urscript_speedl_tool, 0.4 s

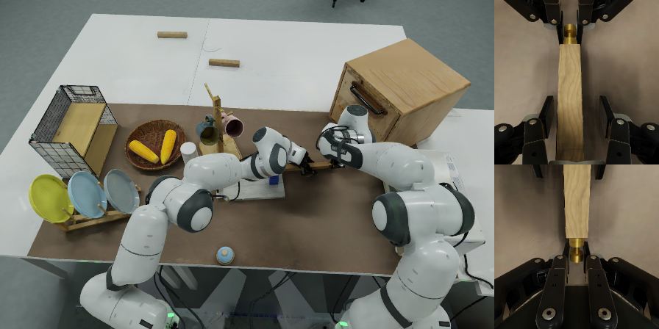R 368 1100 727, -1 100 1, -9 -1 100, 17. L 280 1103 712, 70 71 4, 7 -2 -100, 50. Camera 1126, -1 83 55, 100 1 0

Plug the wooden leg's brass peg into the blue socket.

speedl(in_tool([0.000, -0.001, 0.000, 0.00, 0.00, 0.00]), a=5) # right
rq_move(254) # right
speedl(in_tool([0.000, 0.001, -0.002, 0.00, 0.00, 0.00]), a=5) # left
rq_move(111) # left
